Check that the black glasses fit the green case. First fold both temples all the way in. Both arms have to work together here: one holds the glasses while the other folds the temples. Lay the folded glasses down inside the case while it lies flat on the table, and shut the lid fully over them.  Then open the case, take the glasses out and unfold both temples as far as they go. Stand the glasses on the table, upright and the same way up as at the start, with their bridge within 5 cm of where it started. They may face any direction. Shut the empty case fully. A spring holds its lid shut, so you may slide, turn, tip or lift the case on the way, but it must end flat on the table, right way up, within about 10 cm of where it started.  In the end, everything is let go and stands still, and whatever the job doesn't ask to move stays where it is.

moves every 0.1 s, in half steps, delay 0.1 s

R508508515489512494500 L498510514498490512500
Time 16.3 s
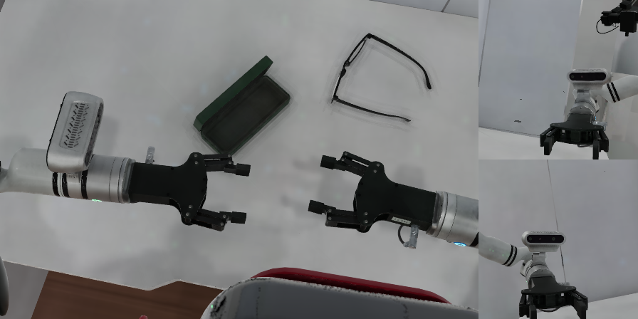C570 R526653296404508528529513595060e590620229 L503653293599507491492486401059e435620257

R517516530480524489500 L497520531494482525500
R522522535480528487500 L499524535494478527492
R522522535478528487500 L499524533496478527492
R522520535477528485494 L499524533496478527490
R522522535479528485494e514496463 L497524533494478527494e499506456
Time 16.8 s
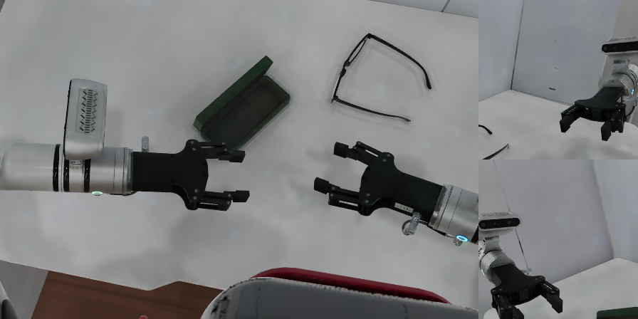C570 R530657304414524544550527582059e589622219 L502657301596528506512482402051e438624247

R522522535479528485495e520492473 L497524535495478529492e492504461
R530522536477528485500 L492524538497476529495
R528520536479526485500 L492524538497476529493
R526520534479526483500 L497522533495478529495e496500485
R526520536479526483500 L497522535497480529492e485498494
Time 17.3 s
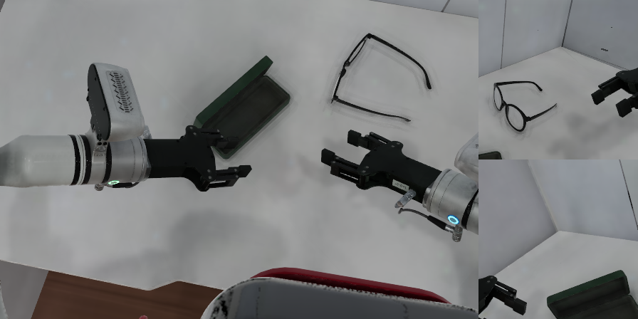C570 R535663313431545556572537559053e592621214 L501663309582553522536482409040e440625240

R524518537481524483500 L488524538497478529494
R524518537481524483494e509494533 L488524538497478529492
R520516537481524485494e501496544 L498518537497480529495
R522516537481524483495 L500518536497480529493e497496535
R520516535479524483500 L500518536497482529495e493492544
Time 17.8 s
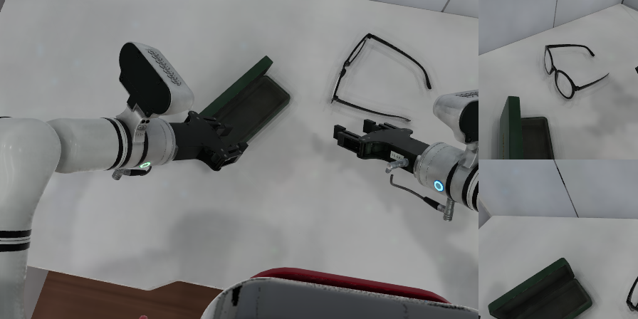C570 R542668322453565559588536530048e593620222 L500669318560573533558489420029e442625242

R514514536479524485500 L489518542499482531492
R516516536477524485500e488482577 L492518540497480531494
R516518534477524485500e493472582 L503510518497490517500e503490542
R522514537479524483500 L507500505e474488524
R514506522488512490500 L493500505
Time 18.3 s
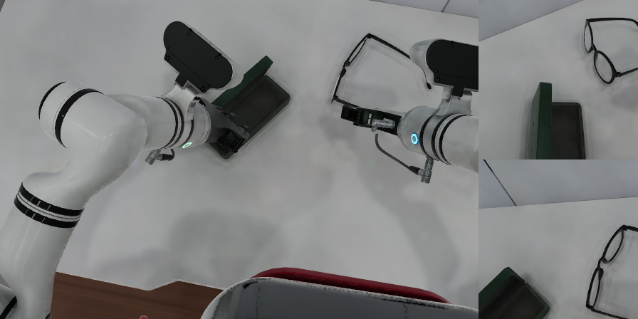C570 R548673331476582552596528500047e588617240 L499673325538585537571499429021e443623252

R503504518491510493495 L496500503
R511514518485516492495e490466554 Le472490515
R507510521487514492500e493460560 Le464486518
R508500515493506493500 L495498505
R510502511493506495500
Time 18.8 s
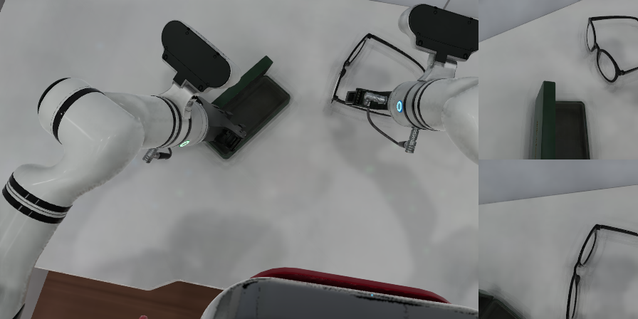C570 R550676336488588545597521486043e584610253 L498673326538585537570500429021e437621255

R508506511491510495500
R506504511493508495500 Le466484518
R502504510493506495500e494474527 Le465482520
R504506510493508497500e495472529 L493500505
R508500515495508497500
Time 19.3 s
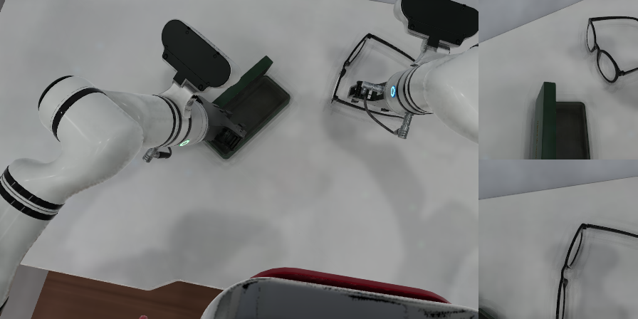C570 R552678338495592539596516477043e581605259 L498673326538585537570500429021e434620257

R508500511495506497500
R501498504
Le483490511
Le485492508
hold
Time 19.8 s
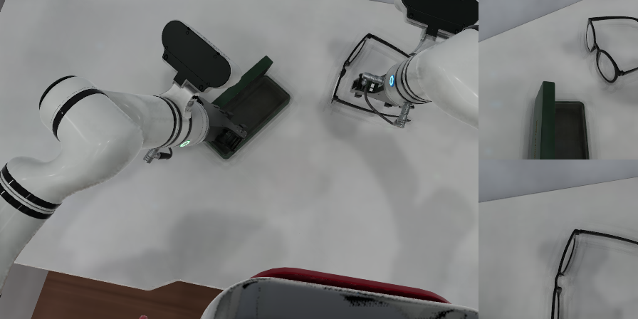C570 R553678340498593537596513473043e579602263 L499673326538585537571499429021e433619258

hold
hold
R498526512
R496554525
R493556521
R489544518
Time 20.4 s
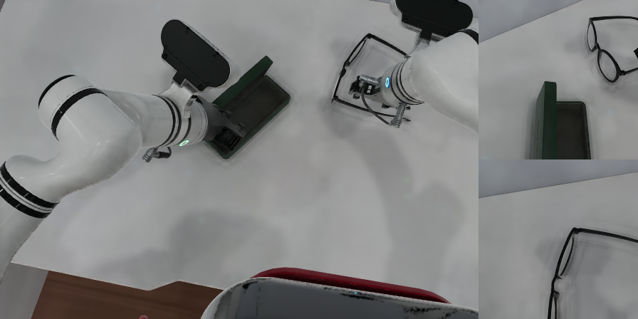C570 R554685343498593537595513473043e576601264 L498673326538585537571500429021e432618258

R491532509502498500500
R492524503500496500500
R498516488498488500500
R500506474496484501500
R512504460492478501500e547506488
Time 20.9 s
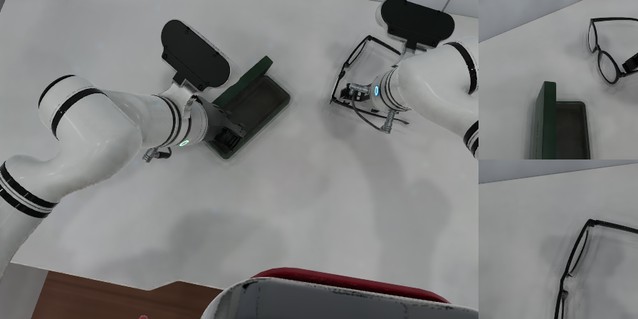C570 R551691343495593536597513479043e573601264 L498673326538585537570500429021e432618258

R519504454490472500500e553500490
R523502454490470500500
R521502452488470500500
R520504446488470500500
R518502447488470500500
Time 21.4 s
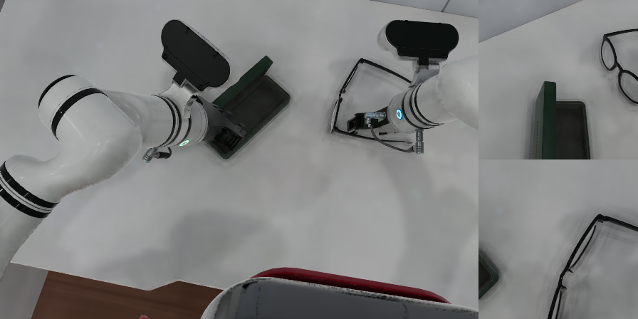C570 R553692331486596525599513506043e583602262 L498673326538585537570500429021e432618258

R518502447489474498500
R518502450489476498500
R515502455489480498500
R516502461491486497500
R510482486496490499500
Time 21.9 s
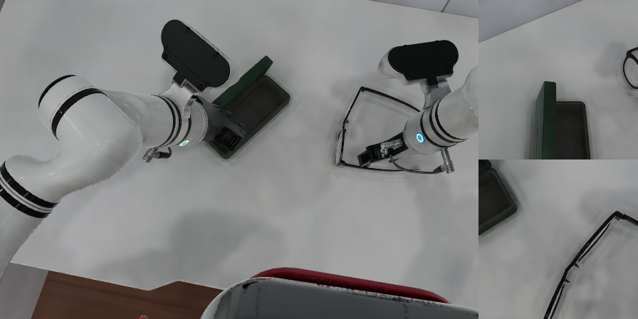C570 R556692318483598512595513527043e588602260 L498673326538585537570500429021e432618258

R508466509
R503442520502502498500
R502430514502504498500
R483452521503512491489
R468480525504518487489
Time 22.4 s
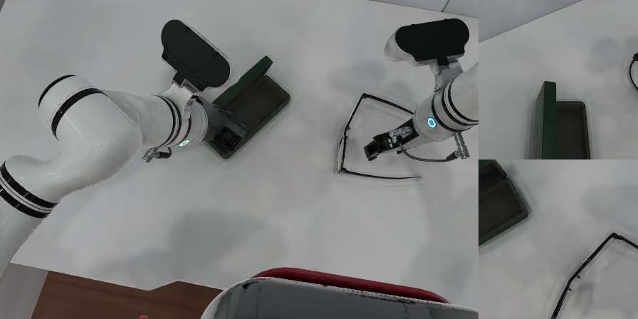C570 R556681319485598511596512526041e589598262 L498673326538585537570500429021e432618258

R454494519502512489493
R464498514501510492490
R474500512501510492491
R477500510501508494495
R481500509501506496500
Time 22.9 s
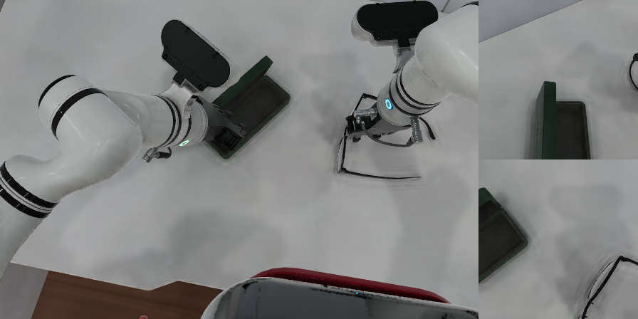C570 R548679324494599514599504513024e580595267 L498673326538585537570500429021e432618258

R485500506501504496500
R487500506501504496500
R487500506501504496500
R487500508501504496500
R489502506
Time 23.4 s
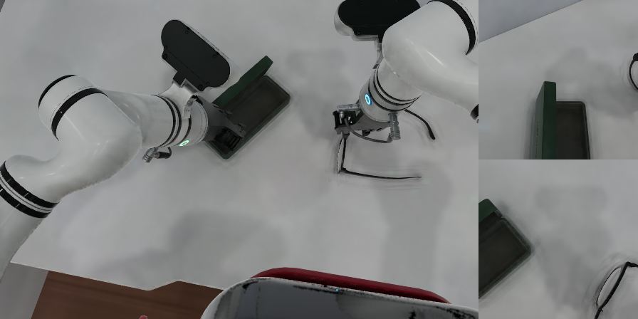C570 R544678326499599515600500508024e574594269 L498673326538585537570500429021e432618258

R494502503
R498502502
hold
hold
hold
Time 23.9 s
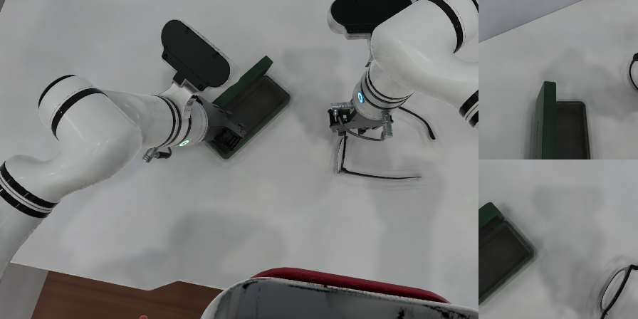C570 R543678326499599515600499508024e572593270 L498673326538585537570500429021e432618258

hold
R503510504502516500500
R503518508504530499500
R501520508504528501500 L502530500
R499518508504524501500 L504560497
R501516506504520499500 L501560496
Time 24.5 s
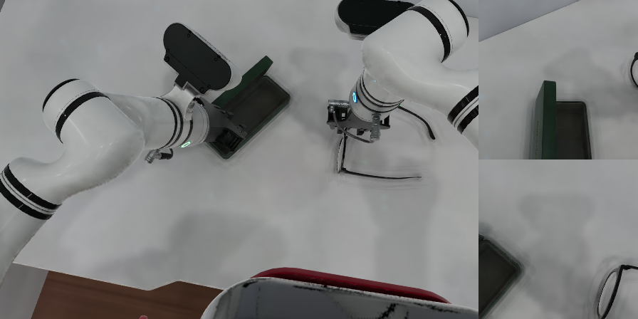C570 R544682328502598518599500489024e570594269 L499677326538585537570500429021e432619257

R499514504504518499500 L504552497e496502490
R497514507504518499500 L504552499e495500495
R501514506502516500500 L498548500
R499510504502512502500e497492505 L498534500
R499512504502510502500e497492505 L504528497
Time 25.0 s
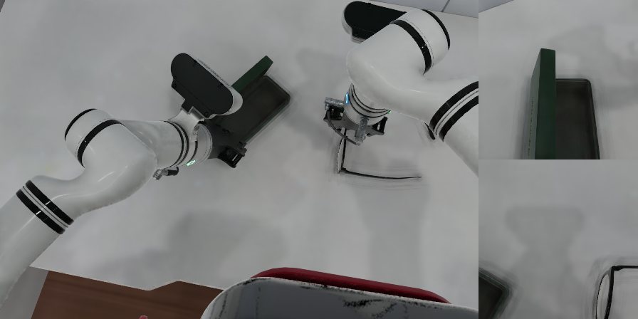C570 R544686329505598520596500473024e567595269 L499691326538585537571500429021e432620255

R503514508502508500500 L502526500
R503514508502506500500 L502522500e495496507
R498510502 L502512498e489494510
R500510502 L498506502
R500512502 L498506502
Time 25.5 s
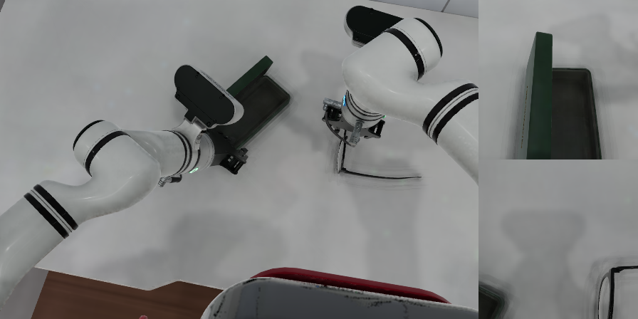C570 R544689330506598521595501468024e565595269 L499696326538585537571499429021e432620255

R498512502 L502508500
R498512502 L502506500
R498512502 L504506499e493494509
R498508500e491490506 L504504499e492492511
R496502501500500500476e495490505 L498500502502500502479
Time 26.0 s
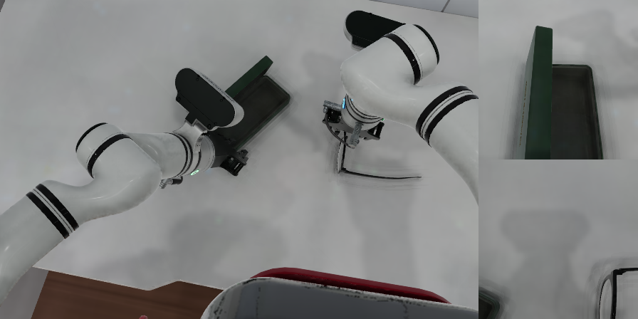C570 R544692331506598521595501468024e563595269 L500698325538585537571499429021e432619256

R501498504500502500476 L498500502502500502479
R505498505500502500488 L502500498500500500490
hold
hold
hold
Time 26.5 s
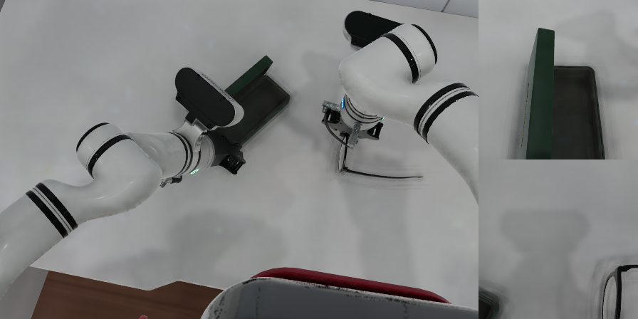C570 R545692331506598520594501467004e563593270 L499698326537585538571500429002e431619257

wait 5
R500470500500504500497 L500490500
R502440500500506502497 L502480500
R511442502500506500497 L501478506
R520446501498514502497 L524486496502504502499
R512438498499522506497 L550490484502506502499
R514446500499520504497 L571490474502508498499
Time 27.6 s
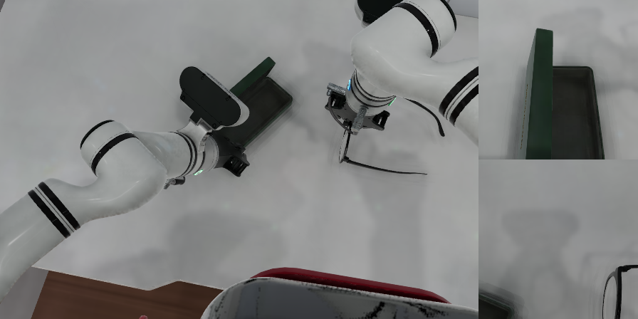C570 R544679331505598520591504459004e569590271 L502695323537586536570500429002e433619257

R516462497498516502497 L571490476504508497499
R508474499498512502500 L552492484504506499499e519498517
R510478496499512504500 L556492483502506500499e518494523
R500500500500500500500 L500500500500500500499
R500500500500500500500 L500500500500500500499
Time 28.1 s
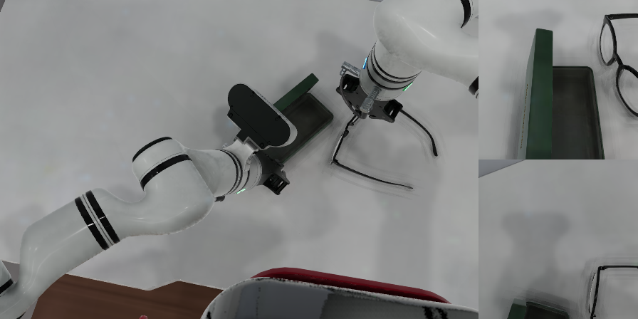C570 R546671330504598518585506448000e573587272 L517695316540585534567498426002e439620259

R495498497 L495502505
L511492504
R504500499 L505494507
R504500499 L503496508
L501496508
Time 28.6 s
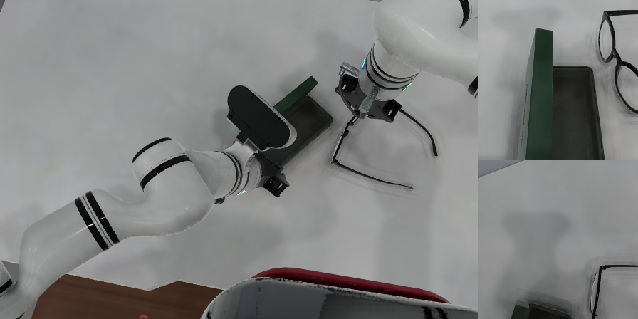C570 R545671330503598518585507448000e573587272 L516695316539586533567498426002e439620259

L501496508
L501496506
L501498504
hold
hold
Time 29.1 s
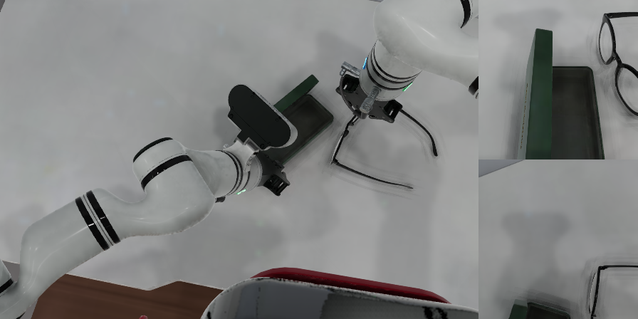C570 R545671330503598518585507448000e573588272 L516695316539586534567499426002e439620259

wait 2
R498526500506504499519 L490500502
R498552500510508498519 L482498503
R494564499506504499519 L476500504
R493556505504500499507 L480500503e476486514
R495542507 L484500503e478486516
R496534503 L492500501
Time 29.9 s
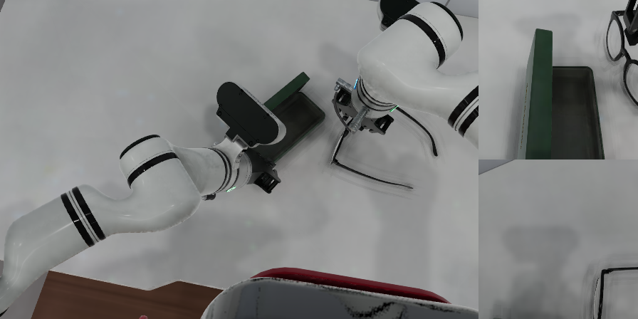C570 R546682332506597523583508444022e571593270 L512695317539585534567498426002e435619260

R497528505
R495522505
R492516503
R492514501 Le494492513
R492514501 Le492490513
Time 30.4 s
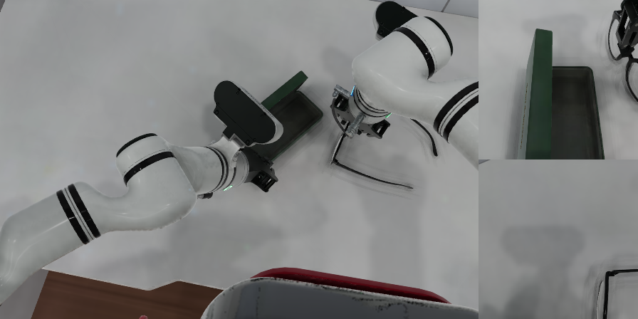C570 R547688333506597523583508445022e567594269 L512695317539585534567499426002e434618261

R492514501 L499498504
R492512503e490492504
R494512503e490492504
R496506503
R496504501500500500477
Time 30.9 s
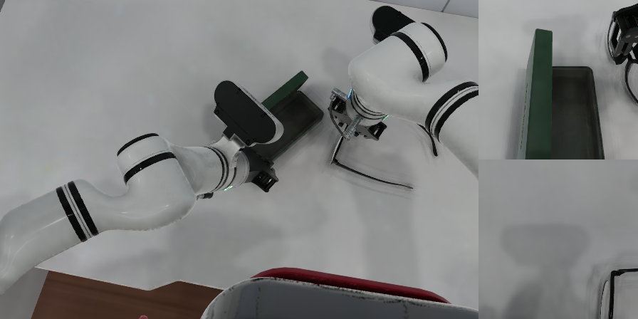C570 R546691333506597523583508445022e565593270 L512694318539585534567499426002e434617262

R494502499500498502477
R494502499500498502489
hold
hold
hold
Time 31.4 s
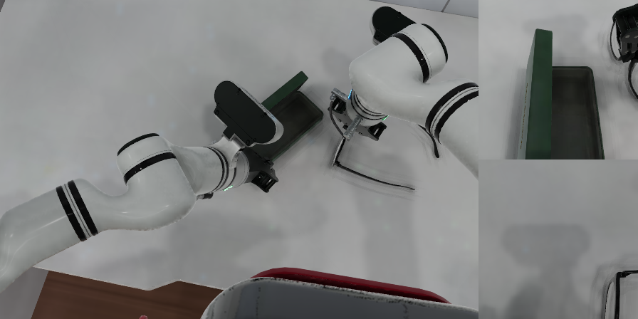C570 R546692333505597523583509445005e565593270 L512694318539585534567499426002e433617263

hold
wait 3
R500470500500504502496 L504500497
R500440500498508502496 L510500496
R515438506500508500496 L510500496502502500499
R517440505500514502496 L521498493502506500499
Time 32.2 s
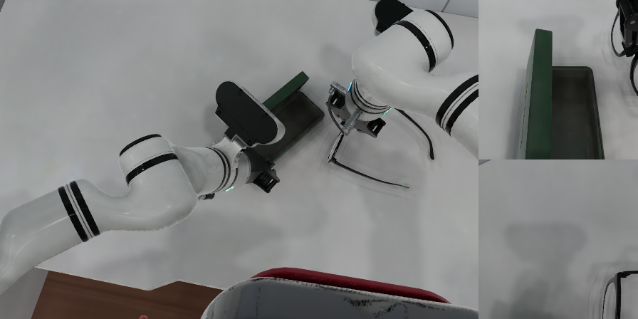C570 R545685333504597523581510442005e569592271 L513695317539585534567499426002e434617263

R516434499499522506496 L531498489504506499499
R522434499497524507496 L552496482
R526440496497524505496 L567496475500504500499e545504515
R534454486495524505496 L575494474e550498524
R541466479493524505496 L571494478502506500499
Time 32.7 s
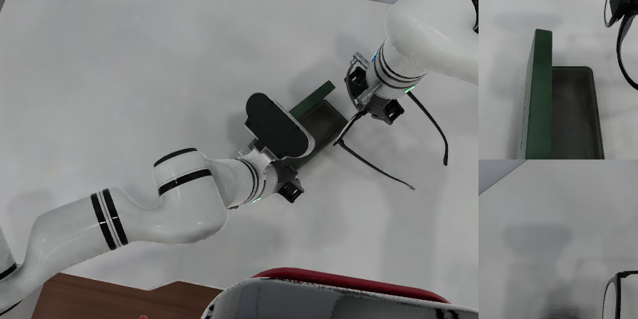C570 R547670332502598520568513427005e577587272 L524694313541585534565499424002e440618264

R552480471490524504496 L542502485
R550486470490522504496 L517508491
R548490470492520503496 L500512500e500486524
R544490473492520503496 L502510500e497482531
R539490476492520503496 L499508506
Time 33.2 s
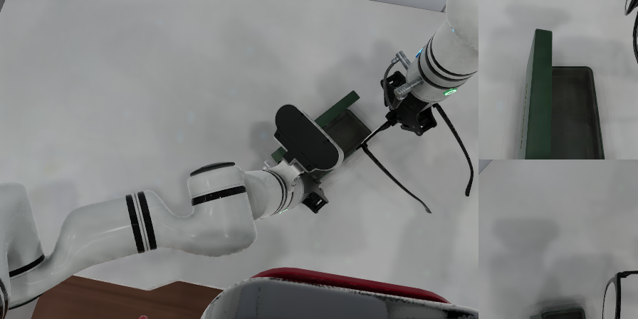C570 R557666324500599512551510415004e585586270 L531696310542585533563499423002e446617267

R533490480494518503497 L499510504
R525490482494518503497 L500506500
R522492484494520503497 Le501486520
R514492488497520505497 L502500500500500500519e500484526
R510492488497520505497 L499498504502502502519
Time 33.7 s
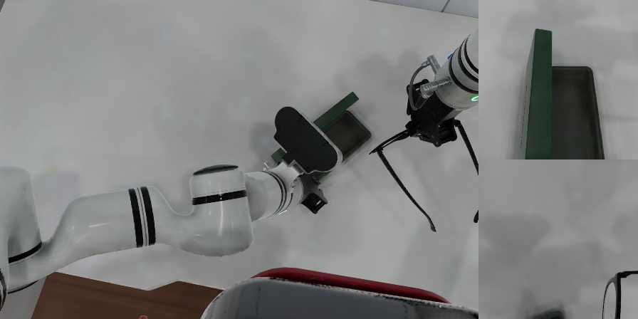C570 R562664320497600507535508407004e590586268 L531697311542585533563499423004e446615271

R505494493497518505497 L498470502500500502515
R501494496498516502497 L498442500
R501496496498516502497 L498436502
R495496497499516504497 L492438503
R490494500499520504497 L492434501500502500500e487470532
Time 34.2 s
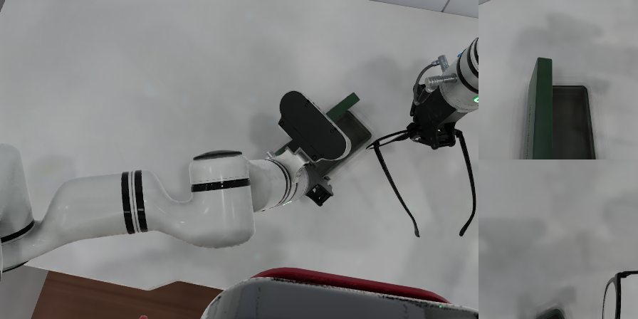C570 R562663318494600506519508402004e592587267 L531686311541585533563500422020e444612275

R492496499498514502497 L494452503e490474528
R484496501501514504497 L485456504504506501500
R476496504501522506497 L480446501507512503500
R469496507501524506497 L470440505510520500496
R465496510501524506497 L461444506512524500500
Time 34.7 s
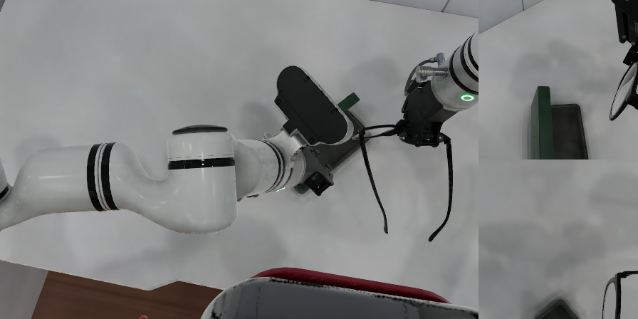C570 R557663319490599508499508400004e591588267 L529671310545583532556502417020e439605281

R461496512503524506497 L453452508514528502493
R461496512503524506497 L452456506514530502495
R461496510503522508497 L450460506512528500494e424452492
R461496510503522508497 L450462506512528500500e427448487
R463498510503524506497 L452466502512528500500
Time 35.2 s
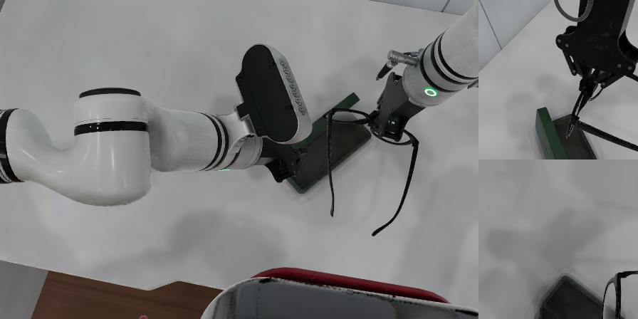C570 R547662322485598513475509403004e587590268 L520658311554579529530514406011e422593282

R463496512503524506497 L452462504512528500500
R477496508501512504497 L468480505506514499500
R483498505500510502497 L472484504504510499500
R481498507502516502497 L473480496506518501500
R477496508503512504497 L468476503506516501500
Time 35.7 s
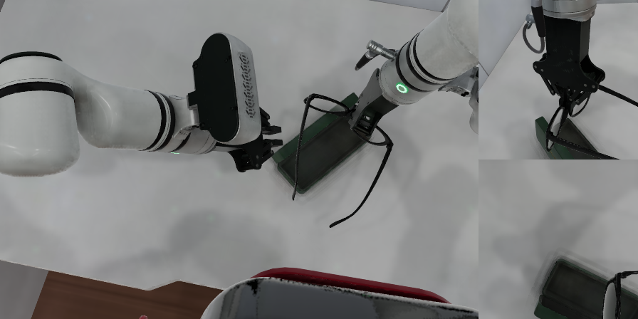C570 R540662324484597516458508410004e583592268 L512650311561576524509524403010e410579280

R486496504500506502497 L480488503502506502500
R492498503500506502497 L485490504502504500490
R490498504502508502497 L486490498504510499490
R490498504502508500497 L482490501502506500500
R492500503500506500497 L484494501500504502500
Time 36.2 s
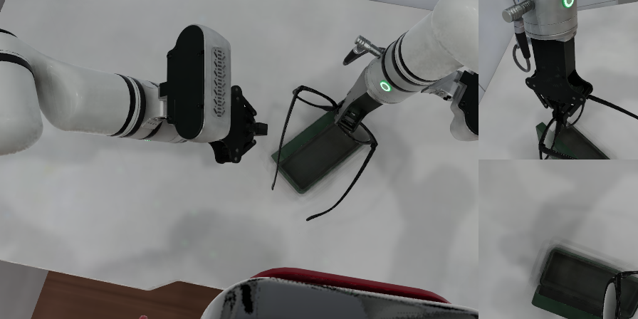C570 R536661325482597519451508413004e581593268 L508646312564574521499529404000e406570278

R494500503500504500497 L486494502500504502500
R494498503500506500497 L488494502500504500500
R492498503500506502497 L488492500500504500500
R494498503 L488494500500502500500
L492498501
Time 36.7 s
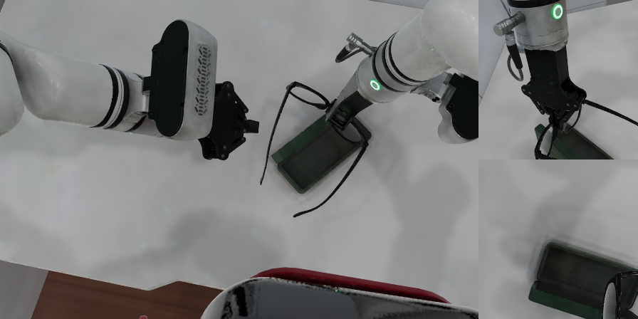C570 R533661325482596520447507416004e580593268 L505644312565574519493531405000e404566277

L496502501
hold
hold
hold
hold
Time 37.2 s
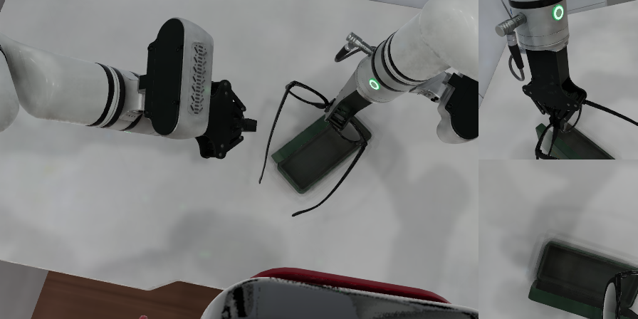C570 R533661325482596520447507416004e580593268 L505644312565574519493531405000e404566276

hold
hold
L522516488
L545530477
L561532466
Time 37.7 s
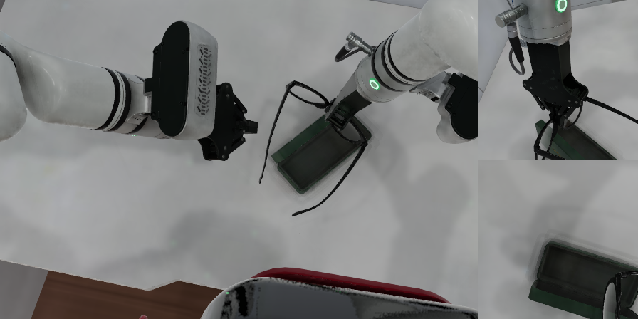C570 R533661325482596520447507416004e580593269 L506646311564574520495530405000e405568277

L561534466
L561536466
L559534466
L559536464498502502500
L559536466
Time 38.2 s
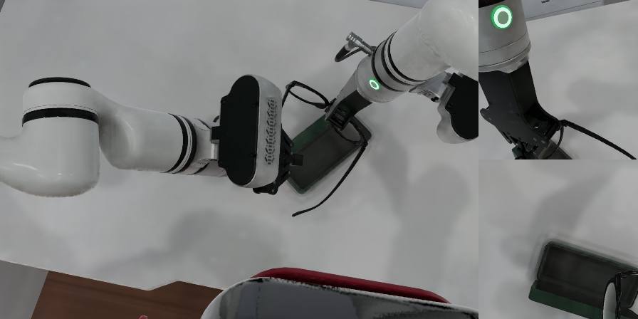C570 R533661325482596520447507416004e580593269 L521655304564574520494530405000e415585281

L559534466e553574490
L559534466e552572484
L559536464
L559534466
L545540475
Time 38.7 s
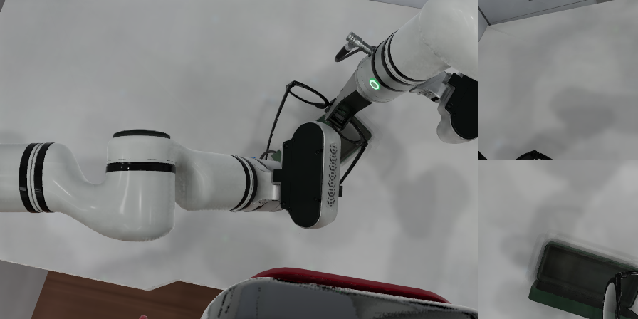C570 R533661325482596520447507416004e580593269 L535664296563575519494530405000e428601280

L532546483
L502538502
L482526513
L462500528e465486497
L454480532e458472505
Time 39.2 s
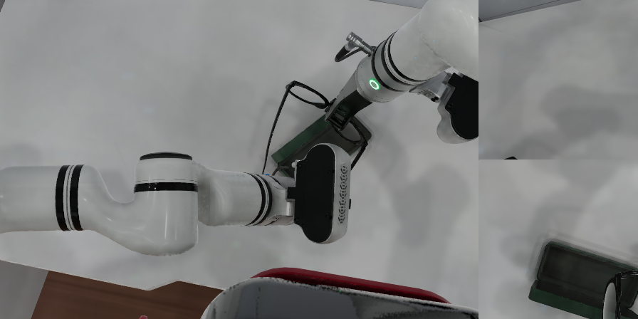C570 R533661325482596520447507416004e580593269 L537673296564575519493530405000e431605277

L457468537
L456470541
L467466550
L474466555
L485468559
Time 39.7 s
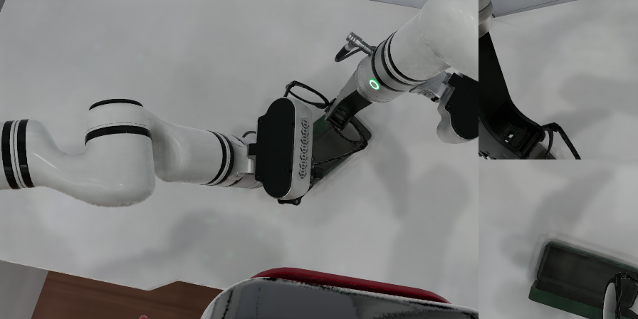C570 R533661325482596520447507416004e580593269 L527666306564575518493529405000e423595281

L491470560e501464522
L498474553e507476517
L503480544
L508484537
L510484537
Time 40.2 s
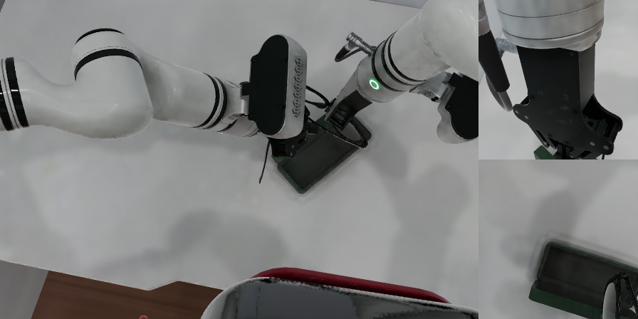C570 R533661325482596520447507416004e580593269 L526660319563575519493530405000e423586287

L507492519
L503496506
L494472487
L484448474
L459454482
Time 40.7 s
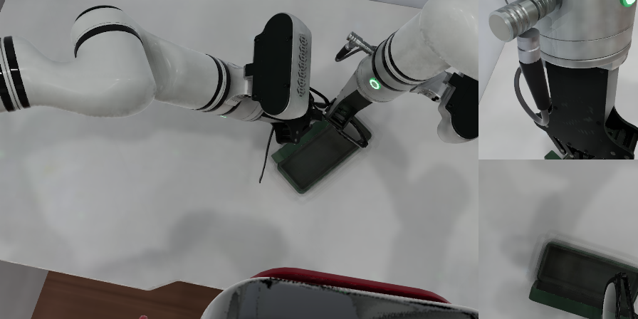C570 R533661325482596520446507416004e580593269 L527654320564574518494529405000e423583288

L433472497
L437484500e451486471
L448500504e463502471
L450520504
L471532507
